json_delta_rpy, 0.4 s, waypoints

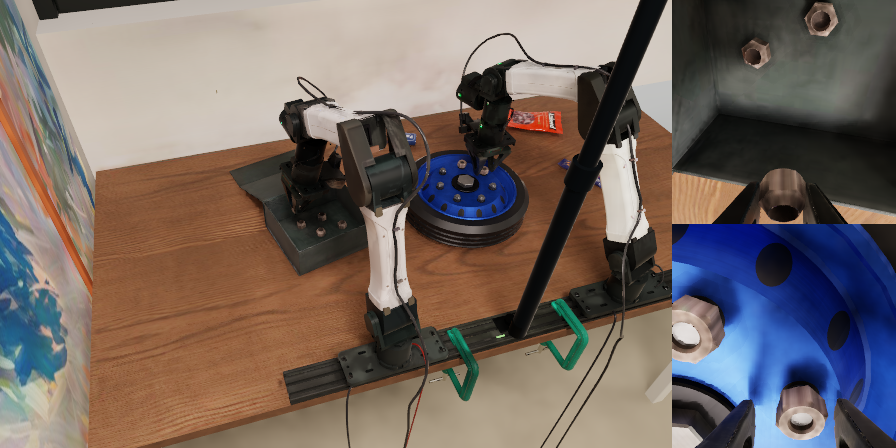R 383 -129 94, -3 -1 -100, 3 -100 1, 37. L 362 340 119, 12 20 -97, -95 -27 -17, 20. Camera -487 511 912, 68 -21 -70, -29 -96 0

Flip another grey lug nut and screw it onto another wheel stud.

{"right": {"position": {"x": 1.6, "y": -2.3, "z": 2.0}, "rotation": {"roll": 0.8, "pitch": -0.5, "yaw": 51.7}}, "left": {"position": {"x": 3.2, "y": -3.2, "z": 19.4}, "rotation": {"roll": 0.3, "pitch": -2.7, "yaw": 0.0}, "grip": 0.14}}
